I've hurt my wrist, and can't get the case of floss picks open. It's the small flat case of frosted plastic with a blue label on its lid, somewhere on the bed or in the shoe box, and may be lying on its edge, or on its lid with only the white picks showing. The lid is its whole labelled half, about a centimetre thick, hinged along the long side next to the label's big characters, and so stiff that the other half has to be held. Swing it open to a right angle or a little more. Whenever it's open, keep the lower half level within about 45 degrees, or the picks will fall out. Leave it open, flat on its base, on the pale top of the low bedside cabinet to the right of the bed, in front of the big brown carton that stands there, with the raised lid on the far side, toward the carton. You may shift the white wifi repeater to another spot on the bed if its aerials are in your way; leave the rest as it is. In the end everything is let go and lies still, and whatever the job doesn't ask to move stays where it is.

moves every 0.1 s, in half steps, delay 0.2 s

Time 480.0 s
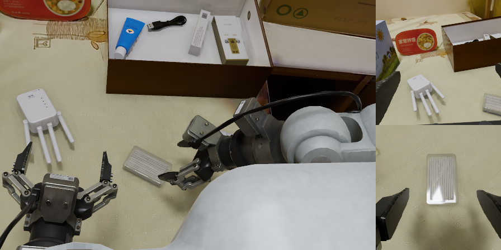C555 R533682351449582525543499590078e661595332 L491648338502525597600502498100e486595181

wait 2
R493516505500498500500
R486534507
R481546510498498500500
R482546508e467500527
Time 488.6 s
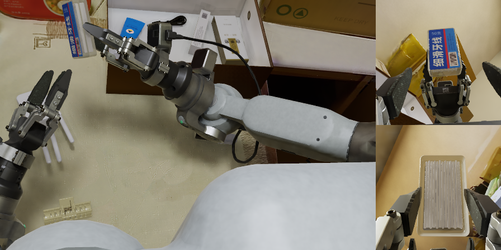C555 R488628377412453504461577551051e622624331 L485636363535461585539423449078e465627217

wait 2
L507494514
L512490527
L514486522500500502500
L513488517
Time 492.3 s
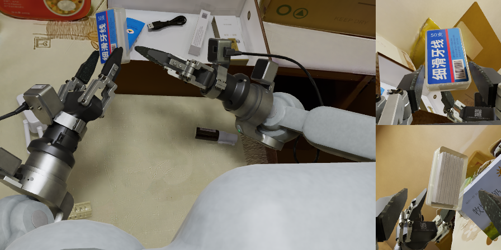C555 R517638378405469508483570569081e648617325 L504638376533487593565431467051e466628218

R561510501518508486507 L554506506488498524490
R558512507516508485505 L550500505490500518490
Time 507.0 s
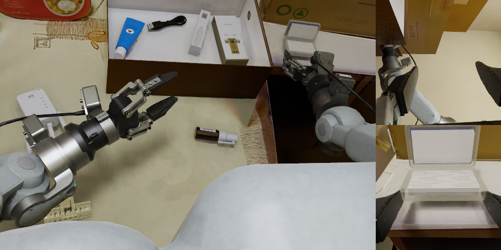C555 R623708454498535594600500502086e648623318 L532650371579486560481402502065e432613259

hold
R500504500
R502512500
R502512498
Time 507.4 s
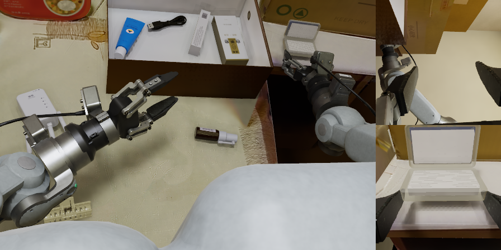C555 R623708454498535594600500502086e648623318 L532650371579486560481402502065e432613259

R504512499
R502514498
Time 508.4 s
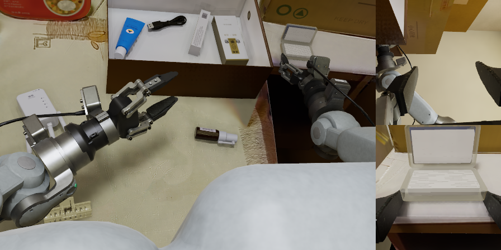C555 R622712455498533594600500502086e642626319 L532650371579486560481402502065e432613259

hold
hold
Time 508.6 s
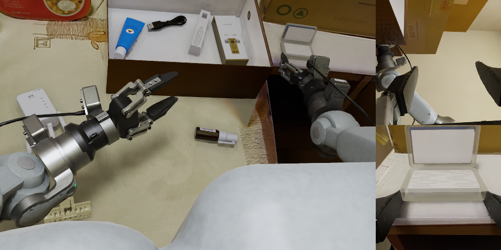C555 R622712455498533594600500502086e642626319 L532650371579486560481402502065e432613259

hold
hold
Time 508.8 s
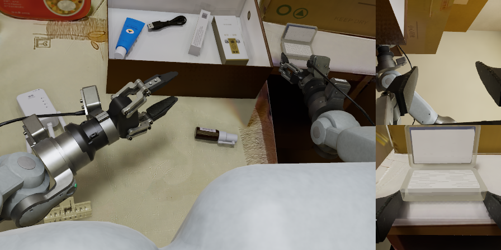C555 R623712455498534594600500502086e642626319 L532650371579486560481402502065e432613259

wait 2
R500502500500500500515
R500502500500500500515
R500502498500500500513
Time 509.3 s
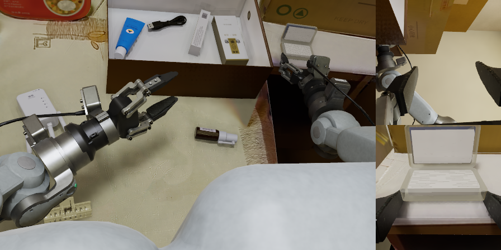C555 R623712455498534594600500502087e642626319 L532650371579486560481402502065e432613259

hold
hold
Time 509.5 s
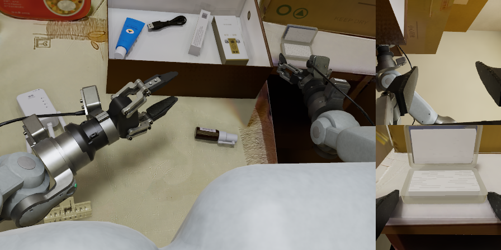C555 R622712455498534594600500502099e642626319 L532650371579486560481402502065e432613259

hold
hold
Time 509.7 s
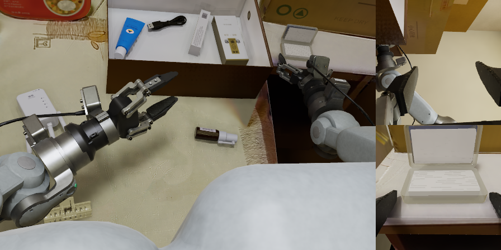C555 R622713455498534594600500502100e642626319 L532650371579486560481402502065e432613259

R501496486
R500492471
R499486451
R491478439
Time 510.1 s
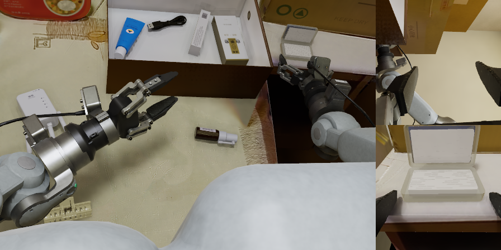C555 R623712453498534594600500502100e644625318 L532650371579486560481402502065e432613259

R489484457
R486470460
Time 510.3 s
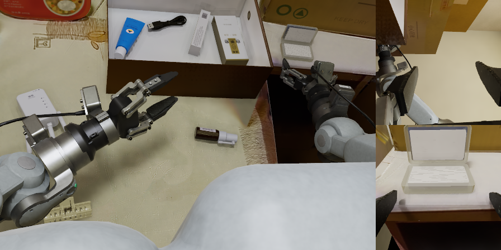C555 R624710448499534594600500501100e649624315 L532650371579486560481402502065e432613259

R493452451
R494450452e555476457
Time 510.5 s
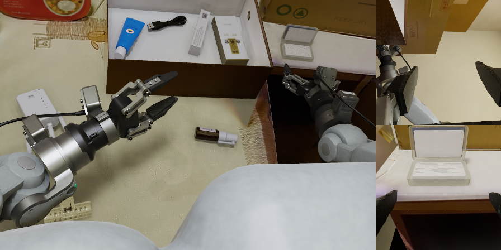C555 R623707443498533594600500502100e656621311 L532650371579486560481402502065e432613259

R484456462e541482464
R487470483
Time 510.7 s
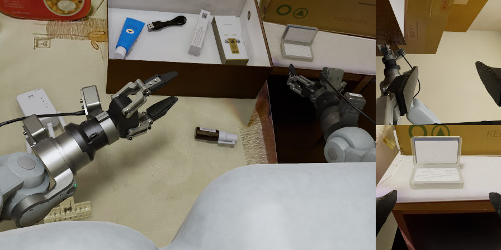C555 R625703437498534594600499502100e661619307 L532650371579486560481402502065e432613259

R497486495
hold
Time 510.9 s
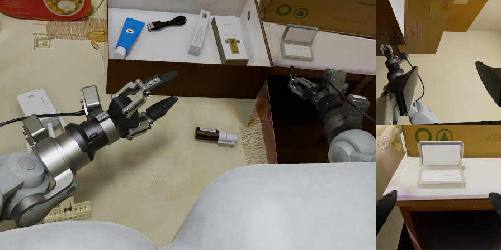C555 R623699435498534594600500502100e664618305 L532650371579486560481402502065e432613259

hold
hold
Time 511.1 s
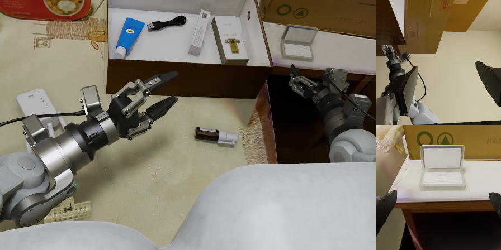C555 R623699435497534594600501503100e664618305 L532650371579486560481402502065e432613259

hold
hold
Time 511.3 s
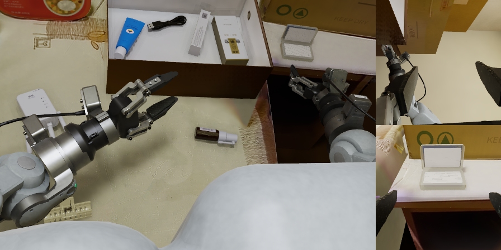C555 R623699435497534594600501503100e664618305 L532650371579486560481402502065e432613259

hold
hold
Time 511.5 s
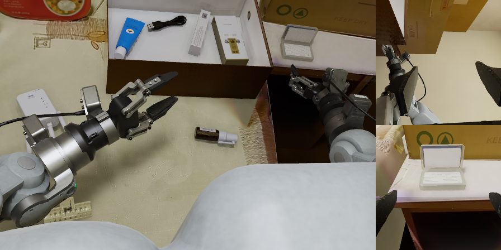C555 R623699435497534594600501502100e664618305 L532650371579486560481402502065e432613259

hold
hold
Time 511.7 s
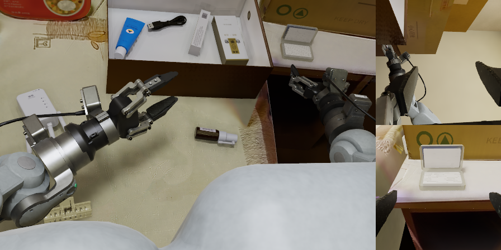C555 R623699435498534594600501502100e664618305 L532650371579486560481402502065e432613259

hold
hold
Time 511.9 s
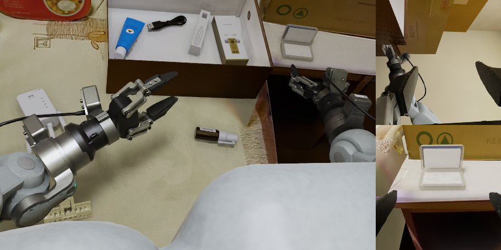C555 R623699435498534594600501502100e664618305 L532650371579486560481402502065e432613259

hold
hold
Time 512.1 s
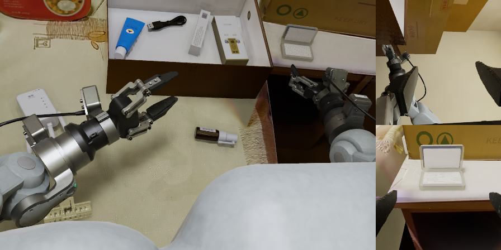C555 R623699435498534594600501502100e664618304 L532650371579486560481402502065e432613259

hold
hold
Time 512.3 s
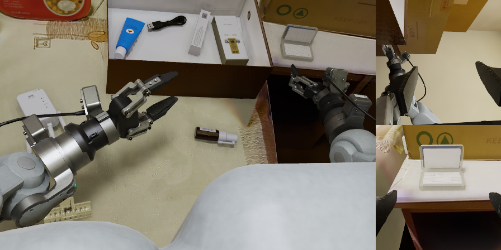C555 R623699435498534594600501502100e664618304 L532650371579486560481402502065e432613259

done
